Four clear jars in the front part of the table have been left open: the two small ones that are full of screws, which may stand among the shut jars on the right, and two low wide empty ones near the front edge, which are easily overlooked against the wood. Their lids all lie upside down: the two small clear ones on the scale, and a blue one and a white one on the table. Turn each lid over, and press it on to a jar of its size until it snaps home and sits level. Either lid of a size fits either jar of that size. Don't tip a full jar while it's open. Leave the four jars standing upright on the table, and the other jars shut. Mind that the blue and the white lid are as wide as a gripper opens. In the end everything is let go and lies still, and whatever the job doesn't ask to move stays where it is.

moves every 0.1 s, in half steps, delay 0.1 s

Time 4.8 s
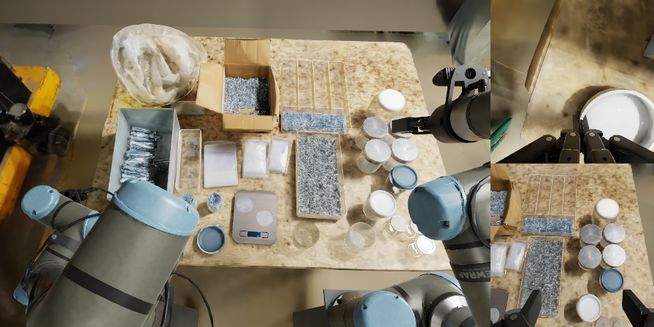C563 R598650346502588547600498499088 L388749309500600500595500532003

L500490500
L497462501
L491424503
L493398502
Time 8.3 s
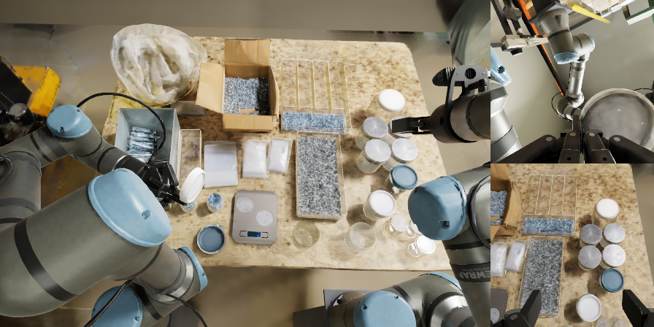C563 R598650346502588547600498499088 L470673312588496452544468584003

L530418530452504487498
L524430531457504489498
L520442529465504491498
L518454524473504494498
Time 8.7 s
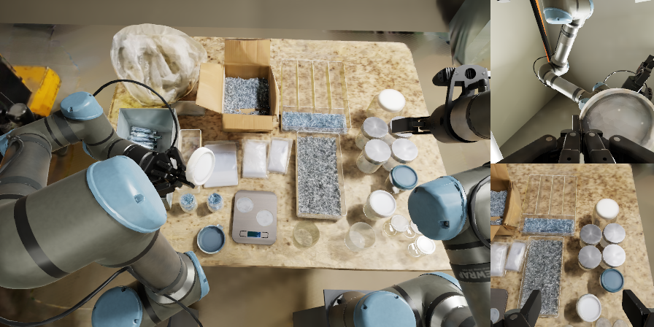C563 R598650346502588547600498499088 L476659317586475455544490589003

L513466519478504495498
L507480511486502498498
L503492505494500498498
hold
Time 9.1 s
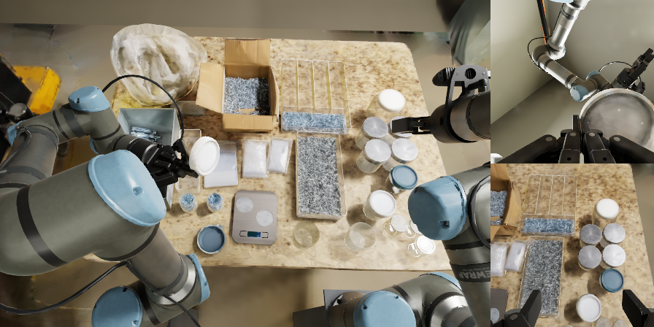C563 R598650346502588547600498499088 L478653320584468457546500589003

hold
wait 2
R495500503
R481502513505502506500
R458504527508504513500
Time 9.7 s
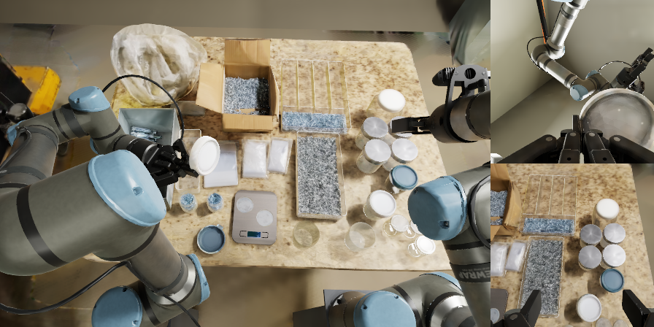C563 R598650346502588547600499499088 L478653320584467457545500589003

R433508542512506521500
R409508549513506525500
R390510552515506532500
R372510548515506538500
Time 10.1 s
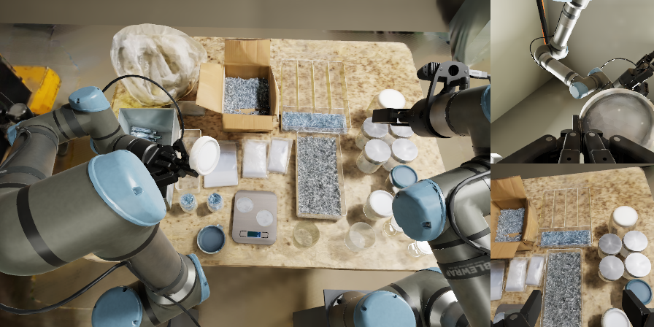C563 R585650353492584554599512495088 L478653320584467457545500589003

R357510541514506544500
R346506532510506547500
R337504518509504553500
R332504502506500556500
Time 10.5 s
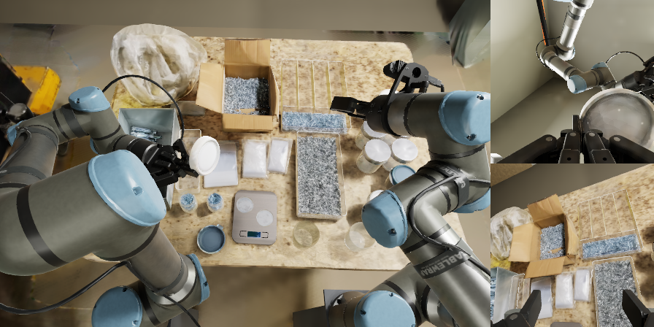C563 R559651361472574561592540494088 L478653320584467457545500589003

R333502484501498559500
R339500467495496557500
R350498451490494558500
R362496440487490555500
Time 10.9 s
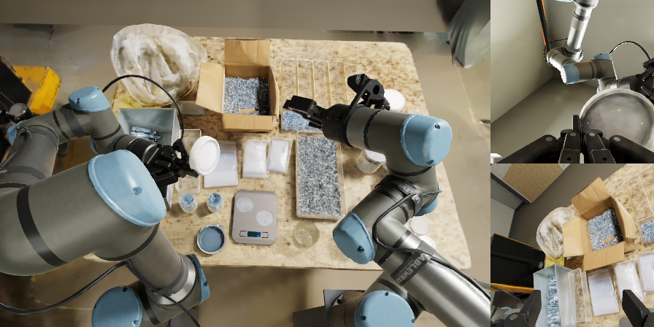C563 R529651357447559561571570495088 L478653320584467457545500589003

R379494431486490552500
R395494427483488547500
R412496426483488543500
R428496434483488535500
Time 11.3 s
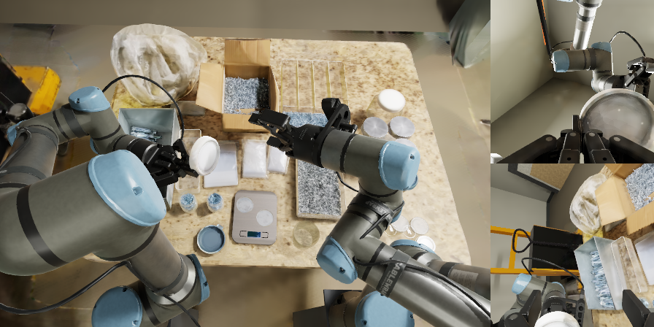C563 R507650345426543552545589491088 L478653320584467457545500589003

R445496441485490527500
R464496455490492520500
R477498472494494513500
R491500489496498505500
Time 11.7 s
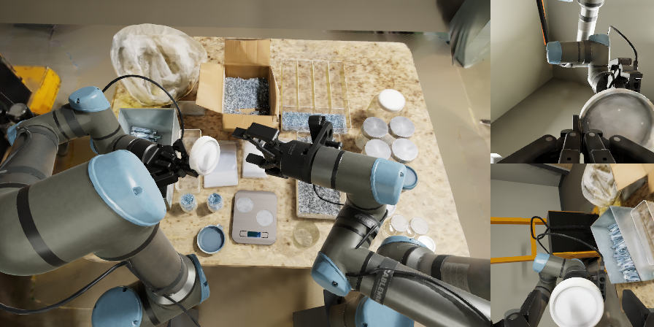C563 R498649335417533544530594486088 L478653320584467457545500589003

R497502497
hold
hold
hold
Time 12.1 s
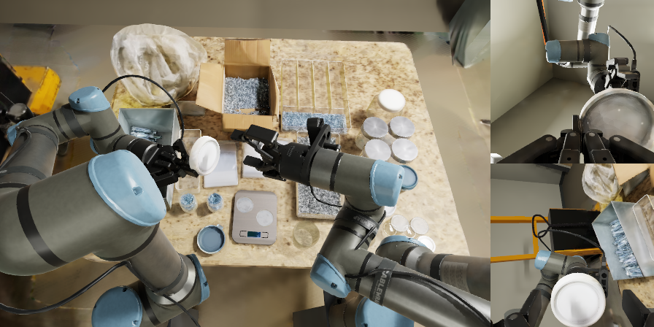C563 R497649334416533543529594485088 L478653320584467457545500589003

R466508508
R404526518
R376536522
R419526512
R476508503
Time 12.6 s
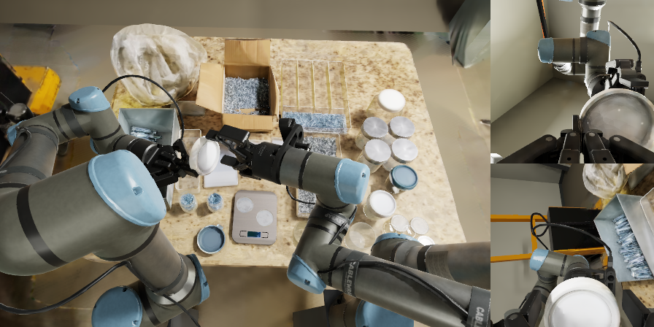C563 R482654337416533543529594485088 L478653320584467457545500589003

hold
hold
hold
hold
R498500499500500500460
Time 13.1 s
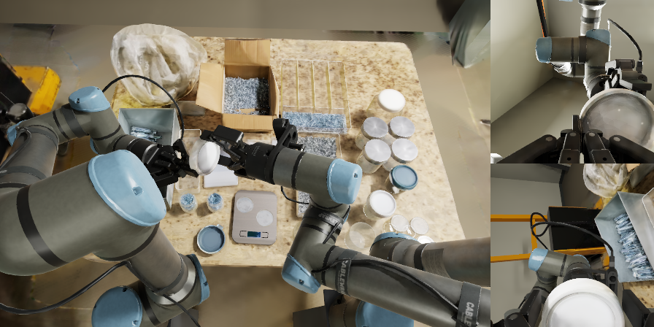C563 R481654337416533543529594485088 L478653320584467457545500589003

R498500499500500500460
R499500502500500500460
R500500500500500500460
R498500499500500500460
